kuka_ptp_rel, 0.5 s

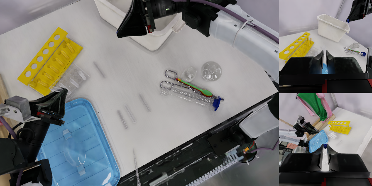R joints 10 102 83 -4 -61 13, 419 -79 268, 30 94 -18, 76 -35 -54, 11. L joints -7 83 30 51 38 -14, 369 146 188, 71 -71 -2, -68 -69 26, 10. Camera 156 9 757, 18 -10 -98, -47 -88 1

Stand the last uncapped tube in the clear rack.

R: PTP_REL {A1 -3.92, A2 1.82, A3 7.40, A4 -19.03, A5 7.55, A6 -19.79}
R: GRIP(0.0)
L: PTP_REL {A1 -1.72, A2 7.52, A3 -3.58, A4 14.22, A5 -11.17, A6 10.26}
L: GRIP(0.0)
